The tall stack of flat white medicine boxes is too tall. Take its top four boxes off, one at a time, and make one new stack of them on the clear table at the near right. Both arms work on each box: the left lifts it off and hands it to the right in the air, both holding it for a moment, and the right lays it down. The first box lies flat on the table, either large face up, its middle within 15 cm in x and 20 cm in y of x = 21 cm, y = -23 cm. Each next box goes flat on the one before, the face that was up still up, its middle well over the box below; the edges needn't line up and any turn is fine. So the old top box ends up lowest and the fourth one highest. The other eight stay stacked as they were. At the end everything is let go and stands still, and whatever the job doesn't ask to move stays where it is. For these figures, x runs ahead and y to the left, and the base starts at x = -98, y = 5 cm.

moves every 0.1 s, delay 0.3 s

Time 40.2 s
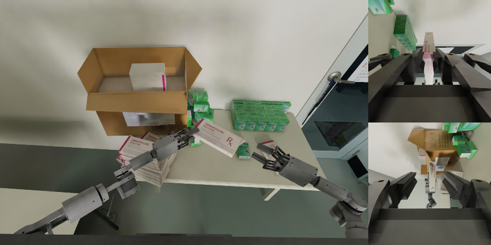C548 R571653352419500559499600499054e612637234 L518654378584501554501400499013e395639273 E500548

L508499500
L502499500
hold
hold
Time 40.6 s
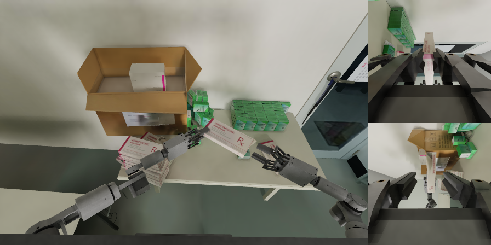C548 R573654348418500558499600499054e616638230 L527655373584500554501400499013e405639269 E500548

R485501509501499499486
R469502519501499499486
R473500517500499500480
R483500511500500500492
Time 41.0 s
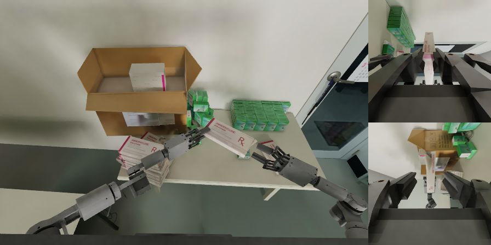C548 R570654351418500558500600500045e614639232 L528654373584500554501400499013e405639269 E500548

R492501504500500500472
R498500501500500500477
R500500500500500500487
R500500500501500500493
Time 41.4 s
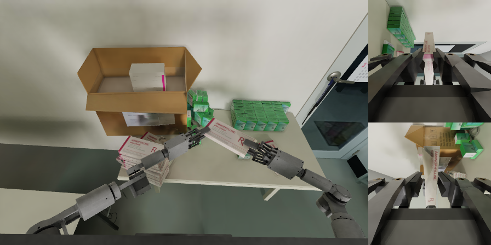C548 R563654355418500557500600500017e611640235 L527654373584500554500400500013e405639269 E500548

R500500500501500500493
R500501500500500499493
hold
hold
